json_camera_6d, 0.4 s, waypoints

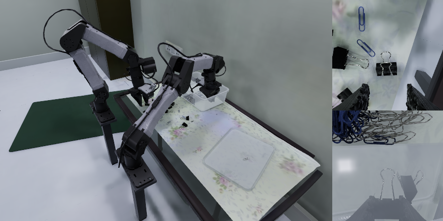R 246 -64 1091, 21 68 70, 80 -53 28, 23. L -116 -39 1024, 18 88 44, -70 43 -58, 36. Camera 631, 0 -80 -59
{"right": {"position": [0.246, -0.064, 1.091], "rotation": [-0.563, -0.505, 0.654, 0.800, -0.531, 0.279], "gripper": 0.023}, "left": {"position": [-0.116, -0.039, 1.024], "rotation": [0.696, 0.202, -0.689, -0.696, 0.427, -0.577], "gripper": 0.036}}

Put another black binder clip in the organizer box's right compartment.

{"right": {"position": [0.249, -0.077, 1.085], "rotation": [-0.556, -0.496, 0.667, 0.797, -0.546, 0.259], "gripper": 0.000}, "left": {"position": [-0.116, -0.039, 1.024], "rotation": [0.696, 0.202, -0.689, -0.696, 0.427, -0.577], "gripper": 0.037}}
